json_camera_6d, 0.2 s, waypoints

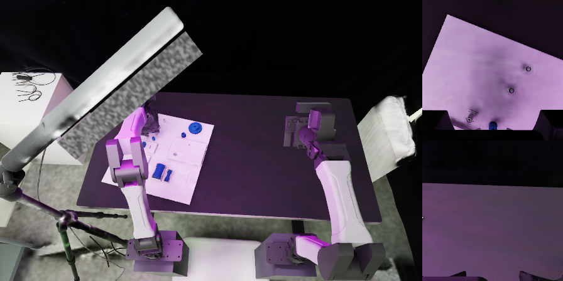R 295 -8 873, 2 -33 94, 100 0 -2, 73. L -259 -25 1118, -3 15 99, 99 -12 5, 35. Camera 998, -2 -50 -87
{"right": {"position": [0.295, -0.008, 0.873], "rotation": [-0.008, -0.944, -0.329, 1.000, -0.003, -0.017], "gripper": 0.073}, "left": {"position": [-0.259, -0.025, 1.118], "rotation": [-0.122, -0.982, 0.145, 0.992, -0.116, 0.051], "gripper": 0.035}}

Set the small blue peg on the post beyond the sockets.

{"right": {"position": [0.295, -0.008, 0.873], "rotation": [-0.008, -0.944, -0.329, 1.000, -0.003, -0.017], "gripper": 0.073}, "left": {"position": [-0.259, -0.014, 1.129], "rotation": [-0.125, -0.978, 0.169, 0.992, -0.118, 0.051], "gripper": 0.035}}
